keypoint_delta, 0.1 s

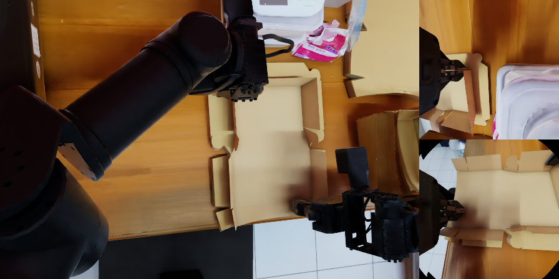R 359 666 -128, -23 97 -1, 97 23 7, 0. L 209 650 107, 22 97 -9, 98 -21 6, 2. Camera 700, 24 97 2, 97 -24 0

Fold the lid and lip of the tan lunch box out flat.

R499505498500500499500500499 L500500500496501500504499500
